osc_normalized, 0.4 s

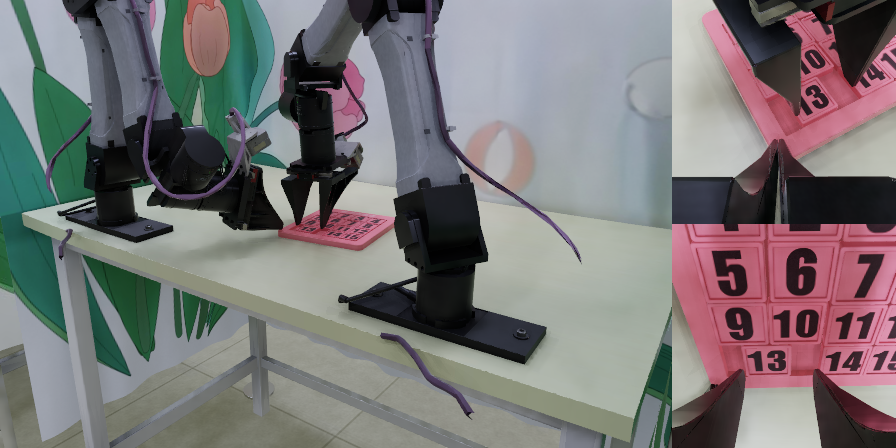R 160 2 30, 7 -2 -100, 13 -99 3, 44. L 121 46 27, 91 -34 -24, -35 -93 -3, 0. Camera -529 -539 295, 78 55 -30, 58 -81 0

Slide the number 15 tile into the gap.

[0.012, -0.286, -0.011, -0.013, 0.024, 0.004, 1.00, 0.000, -0.003, 0.000, 0.000, 0.000, 0.000, 1.00]
